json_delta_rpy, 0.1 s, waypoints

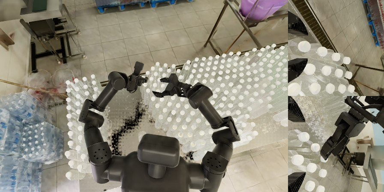R 550 11 266, 37 79 -49, 90 -43 0, 105. L 631 113 244, 68 -22 -70, -31 -95 -1, 52. Camera -15 53 1196, 46 3 -89, 9 -100 1

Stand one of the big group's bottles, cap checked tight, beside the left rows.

{"right": {"position": {"x": 0.3, "y": 0.5, "z": -0.4}, "rotation": {"roll": -0.4, "pitch": 0.2, "yaw": -0.7}}, "left": {"position": {"x": 19.2, "y": -4.3, "z": -26.3}, "rotation": {"roll": -0.5, "pitch": -0.2, "yaw": 0.0}, "grip": 0.13}}
